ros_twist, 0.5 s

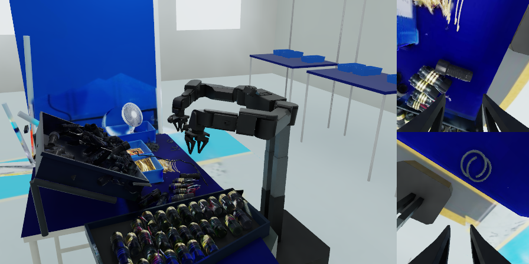R 537 -241 58, 0 0 -100, 55 -83 0, 25. L 639 255 131, 17 4 -99, -96 -23 -17, 48. Base. Camera 1197 1659 777, -36 -87 -34, -93 38 0

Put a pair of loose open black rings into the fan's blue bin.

right_twist: {linear: {x: 0.000, y: 0.000, z: 0.000}, angular: {x: 0.00, y: 0.00, z: 0.00}}
right_gripper: {position: 0.025}
left_twist: {linear: {x: 0.000, y: 0.000, z: 0.000}, angular: {x: 0.00, y: 0.00, z: 0.00}}
left_gripper: {position: 0.047}
cmd_vel: {linear: {x: 0.049, y: 0.000}, angular: {z: 0.000}}
